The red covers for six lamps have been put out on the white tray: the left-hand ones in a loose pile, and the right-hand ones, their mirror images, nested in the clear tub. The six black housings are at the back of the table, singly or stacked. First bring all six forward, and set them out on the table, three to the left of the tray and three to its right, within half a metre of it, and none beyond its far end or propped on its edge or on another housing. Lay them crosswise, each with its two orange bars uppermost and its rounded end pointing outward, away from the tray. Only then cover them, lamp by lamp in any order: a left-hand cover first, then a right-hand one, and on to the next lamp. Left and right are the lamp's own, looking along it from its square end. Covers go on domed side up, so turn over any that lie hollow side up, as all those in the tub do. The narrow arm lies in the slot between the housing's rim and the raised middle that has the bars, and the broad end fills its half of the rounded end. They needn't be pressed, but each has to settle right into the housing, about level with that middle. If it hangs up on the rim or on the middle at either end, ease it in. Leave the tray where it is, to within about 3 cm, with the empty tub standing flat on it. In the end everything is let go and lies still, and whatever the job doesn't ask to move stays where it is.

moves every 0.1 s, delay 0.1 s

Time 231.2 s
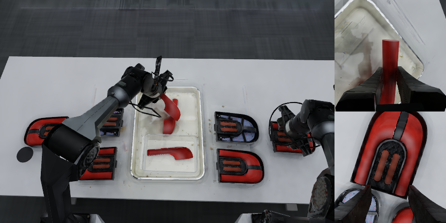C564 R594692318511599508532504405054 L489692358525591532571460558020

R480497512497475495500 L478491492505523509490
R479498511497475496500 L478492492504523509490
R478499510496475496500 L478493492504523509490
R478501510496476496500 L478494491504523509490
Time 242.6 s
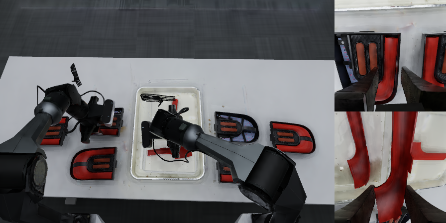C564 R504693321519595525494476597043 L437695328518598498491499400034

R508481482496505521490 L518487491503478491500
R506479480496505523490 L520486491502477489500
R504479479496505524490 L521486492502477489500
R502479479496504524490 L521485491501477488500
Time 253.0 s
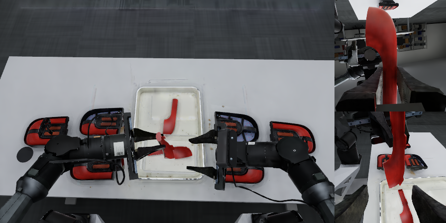C564 R507651292410543512513498599064 L494640297595521521482485597020

R501516520485510493500 L483526528500487516490
R501513518488508494500 L486522524500489514490
R501514519487509493500 L484521527501490515490
R501516520486510492500 L481522530500490517490
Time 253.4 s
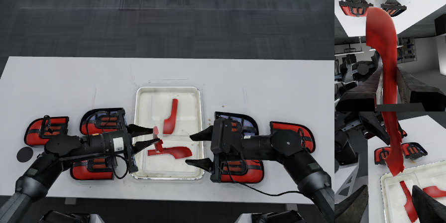C564 R508655296414550512521512597064 L490647303588535531473482595020

R501513518489509493500 L484519526500492514490
R501514520488510493500 L481522528499492516490
R501516522487510492500 L478525530499492519490
R501513519489509493500 L481520526499493516490
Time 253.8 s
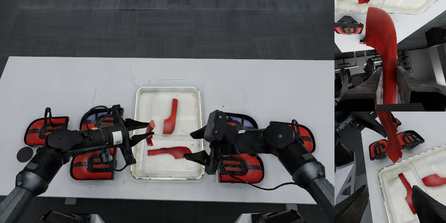C564 R508660301419558512531524592064 L485653310579548537470478593020

R501515520489510492500 L478522528499493518490
R501516522488511491500 L476523531498494520490
R501513520491510493500 L479519527498495516490
R501515521490511492500 L476520527498496518490
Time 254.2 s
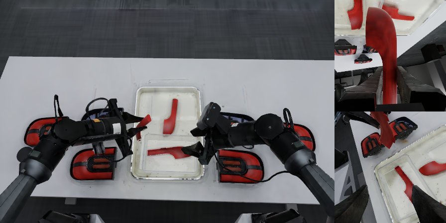C564 R508665305426566511542534584064 L479660317567563539470475592020

R500516523490512491500 L474522529498497520490
R500513521492511493500 L478518525498497516490
R501515523491512492500 L476520524497499517490
R500517525491513490500 L473521525496500519490
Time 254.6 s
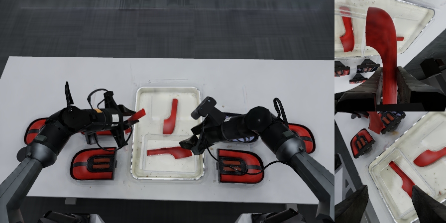C564 R508670310432573509554541574064 L472666325553575539473471592020

R500513522493511492500 L478518521496500516490
R500515524493512491500 L475519522496501518490
R499517526492513490500 L472521523495502520490
R499514523494511492500 L477517520496501516490
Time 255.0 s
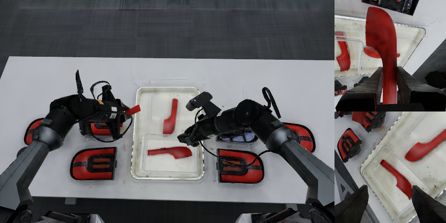C564 R508675315441580508566542562064 L465672331539585535479471593020

R499515525494513491500 L474518520495502517490
R498517528494514490500 L471520523493503519490
R498513524495512492500 L477516519494503515490
R498515526495513491500 L473518519493504517490
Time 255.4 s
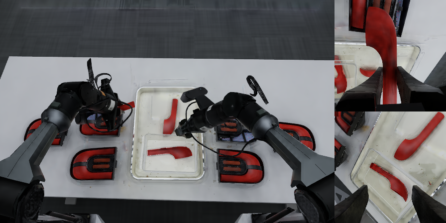C564 R508680321451587507578540548064 L458678338524593529488473596020

R497517528495514490500 L471520521492505518490
R497514523497512492500 L476516517494504515490
R497516523496513491500 L473517517493505516490
R495518527496514489500 L469518520491507518490
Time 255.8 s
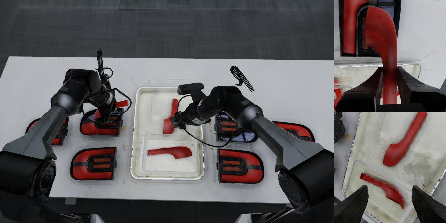C564 R507686328460591508588535533064 L450683343510597521496480598020

R493520531496517487500 L469528516489507518490
R493522531496518486500 L470537508488507517490
R496517524498514490500 L478532502490506512490
R495516524499513490500 L486519502494504507490
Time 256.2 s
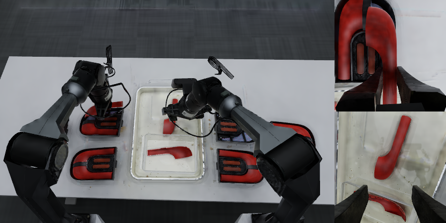C564 R505692336475596508596524516064 L442692346495600509505492600020

R494516524500512490500 L491507503498502504490
R494515524500513490500 L494502503
R496511516501508494500 L494501503
R497508514501507495500 L495501503
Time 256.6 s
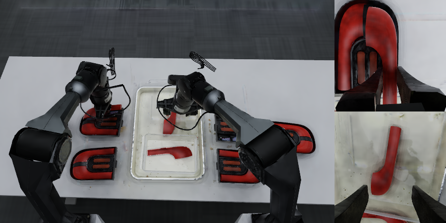C564 R503698342486599509599514502064 L441695346493600505507495600020

R496507514502506495500 L495501503
R496507515502506495500 L495502502
R496507513502505495500 L497502501
R497507511502504496500
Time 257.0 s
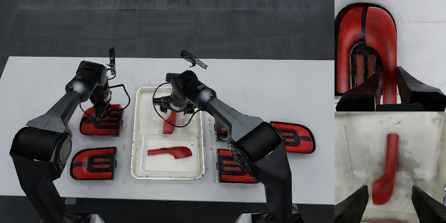C564 R502700346491599510599510495064 L440695347491599506508495600020

R497506511502504496500
R497505511502504496500
R497505511502504496500
R498504509502503497500
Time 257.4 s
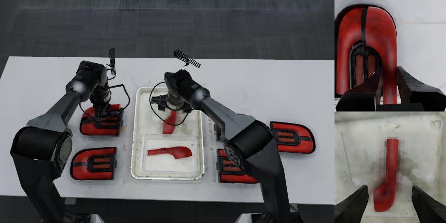C564 R501702348495599510599506491064 L440696347491599505508495600020

R499502507
R500501506
R500500505
R500500505
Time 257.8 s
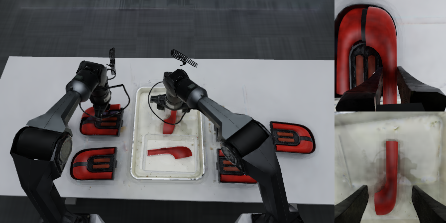C564 R501703349497599511599504489064 L440696347491599505508495600020

R500500505
R500500504
R500501503
hold
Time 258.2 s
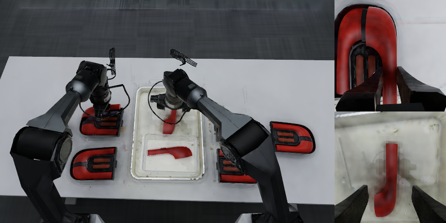C564 R501703350498599512599504489064 L440696347491599505508495600020

hold
hold
hold
R500510503503500498472 L499502500499500500490
R500518506505501497472 L498504499498500501490
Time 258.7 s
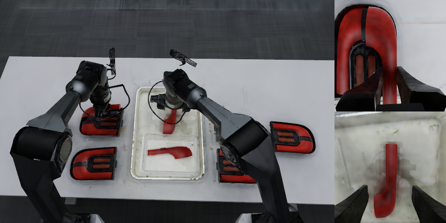C564 R501703350498599512599503489057 L440696347491599505508495600020

R500519506505501497485 L498504499
R501521505503501498500 L498505500
R502520504 L499506500
R502518503 L499506501
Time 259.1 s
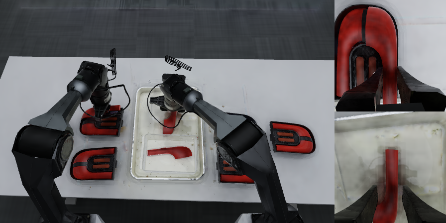C564 R501708352501599517599501488036 L439697347490599503508498600020

R502516502 L499506501
R502514501501500499500 L499506501
R501510501 L499505501
R502507500 L499507500
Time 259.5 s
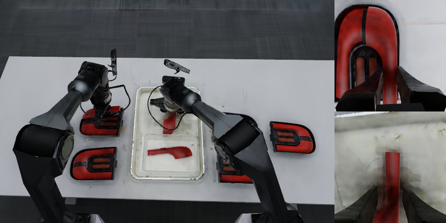C564 R501712353502598518599501488036 L439698346490599502508498600020

R502505499 L499510501
R501504499 L499512501
R501504499 L499511501
R501503499 L499507500
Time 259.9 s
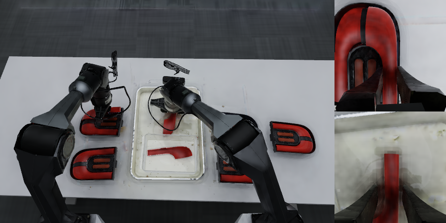C564 R501713353502598518599500488036 L439700346490599502508499600020

R501503499 L499504500
R501502499 L499503500
L499503501
L499502501
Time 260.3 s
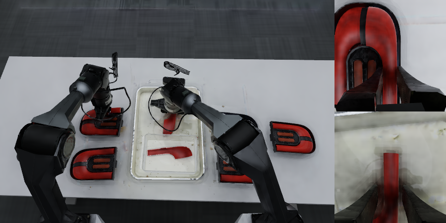C564 R501713353502598518599500488036 L439701346490599502509499600020

L500502501
hold
hold
hold
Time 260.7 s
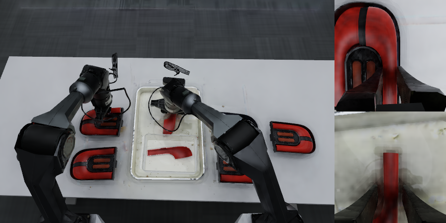C564 R501714353502598518599500488036 L439702347490599503509498600020

hold
R500500500500500500464 L500500500499499500514
R500500500500500500464 L500500500499499500512
R500500500500500500479 L500500500500499500509
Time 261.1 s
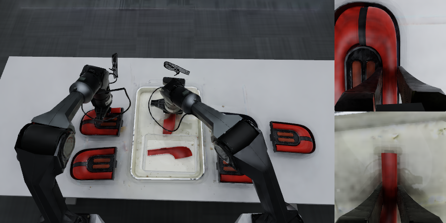C564 R501714353502598518599500488020 L439702346490599503508498600026

R500500500500500500480
R500500500500500500480
R500500500500500500480
hold
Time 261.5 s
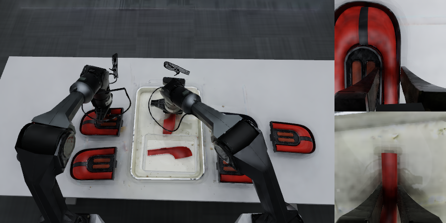C564 R501714353502598518599500488020 L439702346490599503508498600031

hold
R500492500 L501493500
R501485500 L502487500501501500500
R501473499 L503481500
R500461500 L504476498501502499500
R499465501 L503481497
R498476501 L502488497
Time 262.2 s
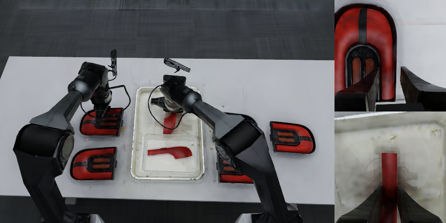C564 R502708353503598518599499487020 L439698348490599505507496600031

R498487500 L502493496
R498491500 L503495496
R498491500 L503495497
R498492501 L503495497
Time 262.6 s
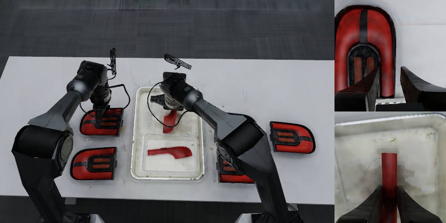C564 R502705353503598518599499487020 L439697347490599505508496600031

R498494500 L502496497
R499497500 L501497498
hold
hold
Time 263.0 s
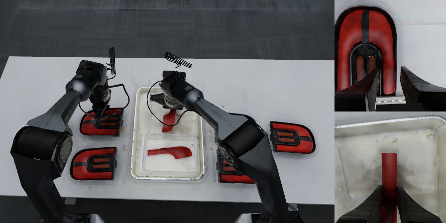C564 R501704353502598518599500488020 L439695347490599505509496600031

hold
hold
R508495501499494500490 L505501498500506500519
R517490502497488500490 L509501496500513500519
R526489502496482500490 L514501494500519500509
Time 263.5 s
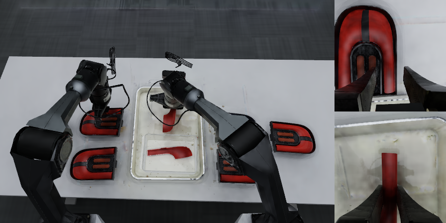C564 R501702353501598518600501492020 L440695346490599505512496599044

R534491501495479499490 L516502494501523500500
R536495499494477499490 L516503493501524500500
R535496498494476500490 L516503494501525500500
R533497496495476501490 L517502494502525500500
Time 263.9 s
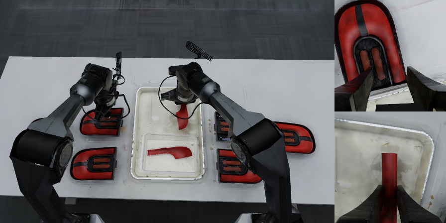C564 R510698354496599514599502515020 L444695343491599506536498593049

R532498495495476502490 L517502494502525500500
R532498495496476502490 L517501494502525500500
R531499494497476503490 L516501494502525500500
R530499493498476504490 L516501494502525500500
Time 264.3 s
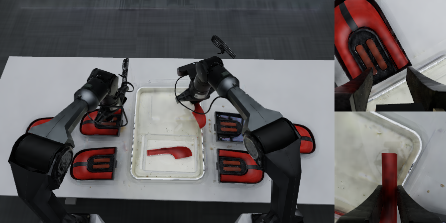C564 R520696354491599507591505542020 L449695340493599508561498579049

R529499493498476504490 L516502494502525500500
R528500493499476505490 L516502493502525500500
R527500492500477505490 L516502493502525500500
R526500491501477506490 L516501493503525500500
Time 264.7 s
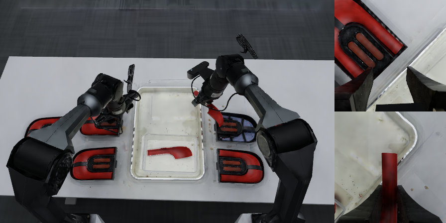C564 R529694352484599504576510565020 L454694337496599510581498559049

R526500491501477507490 L517501493503525500500
R525500491502477507490 L516501492503525500500
R524500491503477507490 L516501492503525500500
R523500490505478508490 L515502492503525500500
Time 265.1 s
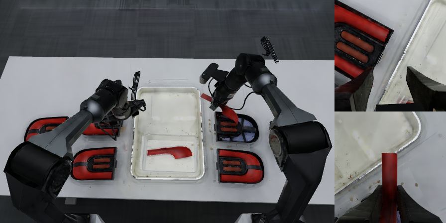C564 R537692350475597501555513582020 L458694334498599512594497534049

R522500490506478508490 L516502492503525501500
R521500490507479508490 L516502491503525501500
R520500490508479508490 L515502491503525501500
R519500490508479508490 L514502491504525501500
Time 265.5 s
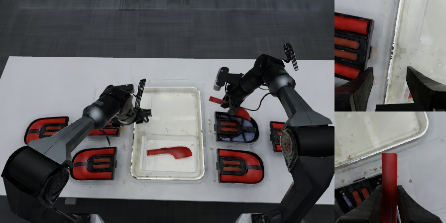C564 R545691348467594502532509594020 L463694330501599514600498506049

R518500490509480509490 L514502491504525500500
R516510483505483508490 L515502491504525500500
R513521477502487508490 L515502491504525501500
R507519481499492505490 L515502491504525501500
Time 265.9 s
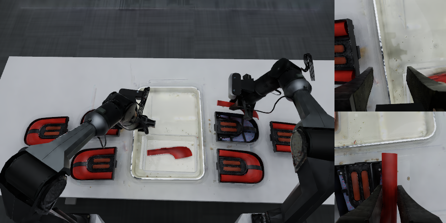C564 R550691345458591502510502599020 L466694327504599515597500478049

R503512489499497503490 L514502490504525501500
R501506497 L513503490504525501500
R501505498 L513503489504525501500
R502505498 L513503489504525501500
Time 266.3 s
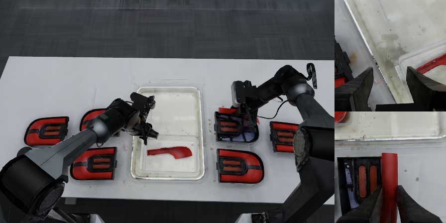C564 R551694341455589500504502600020 L470695323506598516587503451049

R502505498 L514503489504525501500
R501504498 L513504489504525501500
R500503499 L513504489504525501500
R500502500 L512505488504525501500
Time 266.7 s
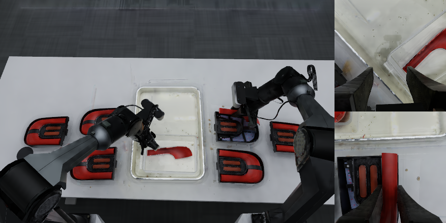C564 R552695341455589500505503600020 L473695319508598517570506428049

L512505488504525501500
L512505487503524501500
L512506487503524501500
L511507488503523501500
